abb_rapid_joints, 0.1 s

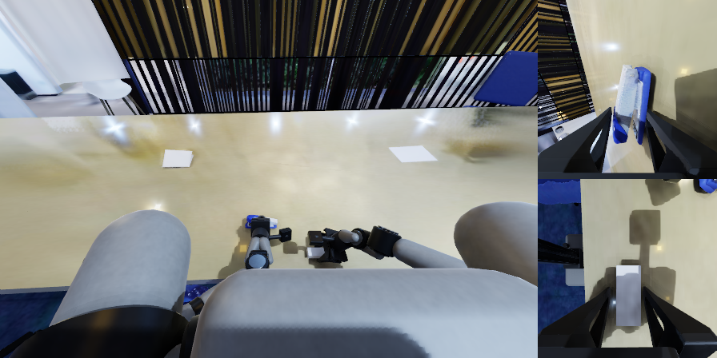R joints 9 64 -33 -127 -17 23 -49, 323 -121 14, -1 46 -89, 100 0 -1, 49. L joints 16 35 -46 -112 -72 46 -9, 439 90 31, 84 -1 -54, -54 1 -84, 47. Torso joints 695. Base. Camera 65 60 672, 69 0 -72, 0 -100 0
T_ROB_R: MoveAbsJ [8.9,63.5,-33.1,-126.9,-16.7,23.0,-49.3], vmax, fine, tool0;
T_ROB_R: g_MoveTo 48.6;
T_ROB_L: MoveAbsJ [15.6,35.4,-46.0,-112.4,-71.7,46.0,-9.4], vmax, fine, tool0;
T_ROB_L: g_MoveTo 46.6;
Set_torso [694.6];
Set_base [0.0,0.0,0.0];

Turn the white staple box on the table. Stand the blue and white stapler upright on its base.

T_ROB_R: g_MoveTo 49.7;
T_ROB_L: g_MoveTo 47.4;
